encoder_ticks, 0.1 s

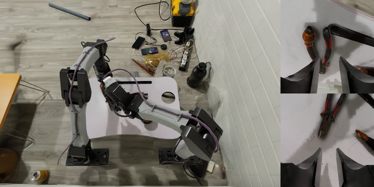R joints 55 86 56 -12 9 9, 249 86 130, 55 50 -67, 67 -74 0, 25. L joints -7 134 115 -72 0 -28, 413 162 52, -2 1 -100, 36 -93 -1, 34. Camera -82 -45 864, 45 1 -89, -1 -100 -2
2672,3031,2689,1908,2155,2148,25,1967,3573,3354,1230,2047,1725,34

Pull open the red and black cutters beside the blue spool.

2672,3032,2689,1908,2155,2148,25,1962,3553,3284,1281,2045,1719,33
